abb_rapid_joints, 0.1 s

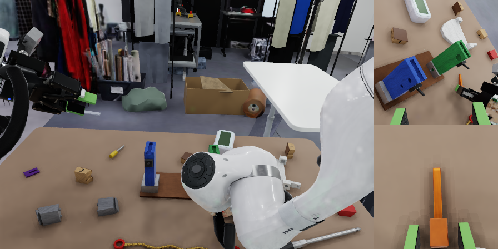R joints 38 2 7 -142 -53 132 131, 399 -161 20, 44 -40 -80, -67 -74 0, 38. L joints -29 -43 20 -152 -54 140 41, 437 229 321, 40 -78 -48, -43 -62 66, 60. Camera -115 16 593, 87 -3 -49, -1 -100 6
T_ROB_R: MoveAbsJ [38.3,1.8,6.7,-142.3,-53.2,132.4,131.2], vmax, fine, tool0;
T_ROB_R: g_MoveTo 38.0;
T_ROB_L: MoveAbsJ [-29.2,-43.3,19.9,-151.5,-54.5,140.0,40.8], vmax, fine, tool0;
T_ROB_L: g_MoveTo 60.5;

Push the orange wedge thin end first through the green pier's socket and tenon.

T_ROB_R: MoveAbsJ [38.3,1.8,6.7,-142.3,-53.3,132.5,131.3], vmax, fine, tool0;
T_ROB_R: g_MoveTo 34.2;
T_ROB_L: g_MoveTo 60.3;
